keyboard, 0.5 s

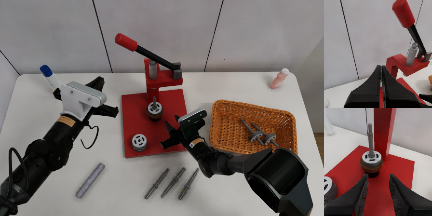R 38 817 381, -49 39 78, 85 0 53, 33. L -158 559 371, 34 17 93, 94 -1 -34, 0. Camera 927, 0 88 47, 100 0 0

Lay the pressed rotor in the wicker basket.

R> a36 f5 w33 i6 e7 j4 x7 L> d13 f21 s13 k7 e3 j1 z3
